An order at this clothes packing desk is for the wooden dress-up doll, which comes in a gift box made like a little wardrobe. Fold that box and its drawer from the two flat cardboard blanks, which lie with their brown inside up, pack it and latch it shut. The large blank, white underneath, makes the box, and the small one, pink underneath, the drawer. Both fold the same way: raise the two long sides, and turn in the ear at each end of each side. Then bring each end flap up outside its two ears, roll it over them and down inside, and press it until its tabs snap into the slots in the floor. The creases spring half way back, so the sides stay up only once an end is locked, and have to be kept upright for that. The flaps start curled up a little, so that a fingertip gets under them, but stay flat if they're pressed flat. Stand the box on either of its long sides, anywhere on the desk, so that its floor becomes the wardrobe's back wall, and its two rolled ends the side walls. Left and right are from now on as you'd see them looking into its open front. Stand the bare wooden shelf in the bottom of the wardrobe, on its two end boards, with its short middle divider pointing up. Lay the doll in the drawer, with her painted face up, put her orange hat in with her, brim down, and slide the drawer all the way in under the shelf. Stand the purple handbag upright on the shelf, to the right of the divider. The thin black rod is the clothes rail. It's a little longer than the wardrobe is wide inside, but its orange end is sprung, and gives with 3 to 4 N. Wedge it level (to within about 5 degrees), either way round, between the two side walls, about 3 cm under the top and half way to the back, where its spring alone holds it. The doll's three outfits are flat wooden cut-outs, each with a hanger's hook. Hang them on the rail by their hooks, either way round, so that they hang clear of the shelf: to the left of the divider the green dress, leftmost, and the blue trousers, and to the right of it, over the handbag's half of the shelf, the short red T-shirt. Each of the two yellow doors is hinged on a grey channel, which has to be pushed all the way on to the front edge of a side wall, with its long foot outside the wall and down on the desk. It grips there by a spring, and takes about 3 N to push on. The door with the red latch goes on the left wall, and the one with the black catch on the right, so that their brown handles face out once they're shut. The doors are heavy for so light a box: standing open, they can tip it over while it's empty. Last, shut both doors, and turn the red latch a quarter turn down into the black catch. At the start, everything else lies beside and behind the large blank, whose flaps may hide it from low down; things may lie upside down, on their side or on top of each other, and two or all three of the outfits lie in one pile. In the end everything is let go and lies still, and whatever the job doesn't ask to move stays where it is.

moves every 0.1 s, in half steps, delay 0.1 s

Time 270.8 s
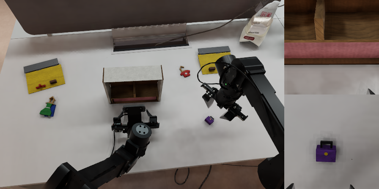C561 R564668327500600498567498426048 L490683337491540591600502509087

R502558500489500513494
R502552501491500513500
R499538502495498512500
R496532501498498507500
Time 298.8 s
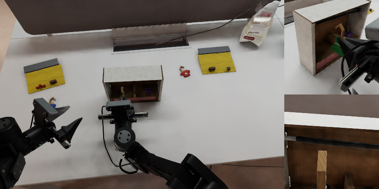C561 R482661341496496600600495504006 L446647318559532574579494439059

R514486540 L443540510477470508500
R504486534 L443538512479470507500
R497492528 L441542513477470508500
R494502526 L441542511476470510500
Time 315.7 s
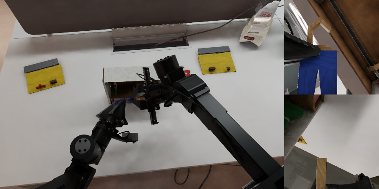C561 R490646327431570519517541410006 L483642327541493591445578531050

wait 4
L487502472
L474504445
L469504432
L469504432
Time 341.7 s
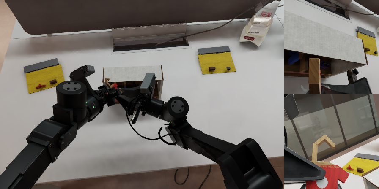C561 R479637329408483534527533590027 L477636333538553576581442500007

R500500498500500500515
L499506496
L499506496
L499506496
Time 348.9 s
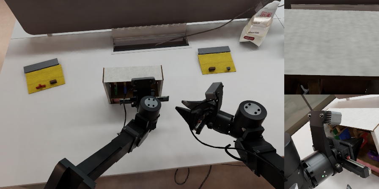C561 R528638318416519552554548570044 L498663356490528595599500511007

L500504500
hold
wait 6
L501496481
L503490462
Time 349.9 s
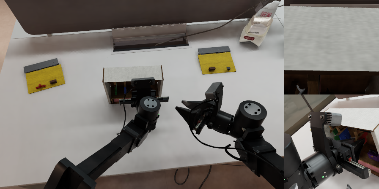C561 R528638318416519552554548570044 L498664356490528595600500510014

L506476441
L507458430
L476470444500494498505
L444488465496492499505
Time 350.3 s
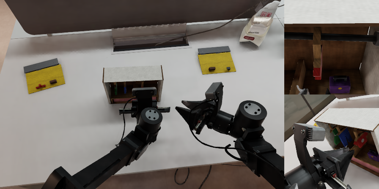C561 R528638318416519552554548570044 L498663346491530595600503509014

L430498476494492500500
L426500477492492500500
L428498477492494500500
L438498476492496500500
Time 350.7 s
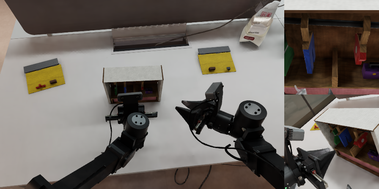C561 R528638318416519552554548570044 L485663339486534593599504513018

L434502483492494500508
L429504487490494500508
L432504490490494500500
L431504495490494500506
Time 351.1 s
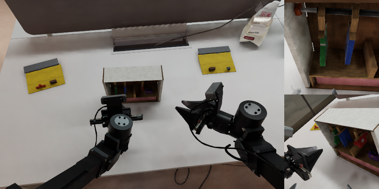C561 R528638318416519552554548570044 L472664335482540590598506517025

L427506496487494499506
L431508495487496499500
L432508500489494499506
L430508507489494499506
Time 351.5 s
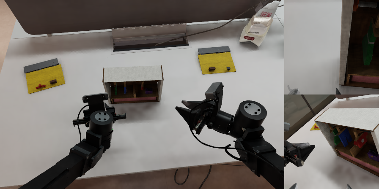C561 R528638318416519552554548570044 L457665335479546586598507520032

L434506508489494499500
L433504511487496499505
L430502515487494499500
L436502516489496499500
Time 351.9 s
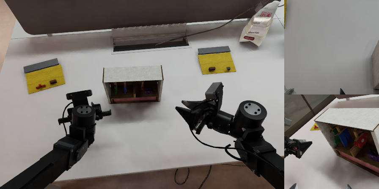C561 R528638318416519552554548570044 L446668336476552582597507524038

L437504520489494497506
L436508526489496497506
L438510526489496497500
L441514527487494497500
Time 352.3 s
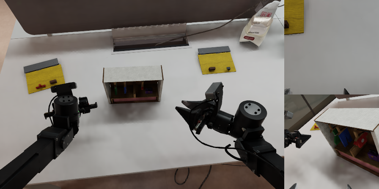C561 R528638318416519552554548570044 L431668341474557578596506528045

L438512532486494495500
L444510530488496495500
L447512536488496495500
L449510542488494495500
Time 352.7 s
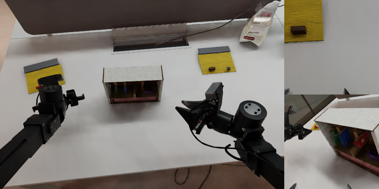C561 R528638318416519552554548570044 L419670348473563573595505532045

L454510538488496495500
L472508521491498496500
L479508515493498498500
L482506519495498497500
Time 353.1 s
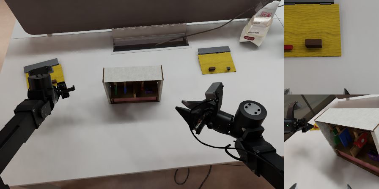C561 R528638318416519552554548570044 L410671354472567569594504535045

L478504520495498497500
L479504514495498497500
L482502511496498499500
L488502509496498499500
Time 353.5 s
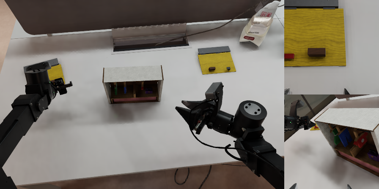C561 R528638318416519552554548570044 L407672358472569567593503536045

L490502509
L492502508496498499500
L489502507
L491502504
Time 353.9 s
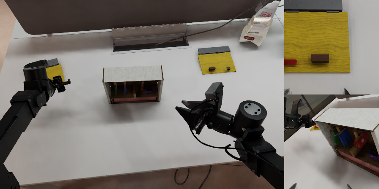C561 R528638318416519552554548570044 L405673360472570566593503536045

L494502501
hold
hold
hold
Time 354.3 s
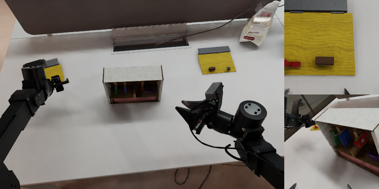C561 R528638318416519552554548570044 L403673361471570565593503537045

hold
hold
hold
L497520513498500499500
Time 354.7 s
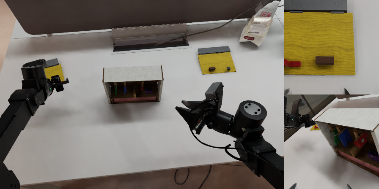C561 R528638318416519552554548570044 L403673360471571565593503537045

L494540526
L493552529495500497494
L491546523496500499494
L493528520
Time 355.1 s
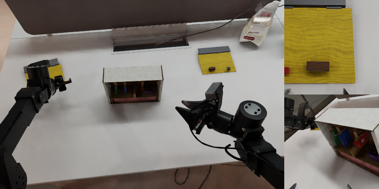C561 R528638318416519552554548570044 L404679364472572564593503537044

L490520519
L491516515
L492514510
L494508508
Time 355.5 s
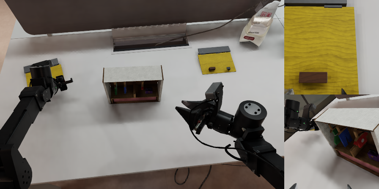C561 R528638318416519552554548570044 L403685368473572564593503536040

L494506508
L494508508
L494510510
L494512510
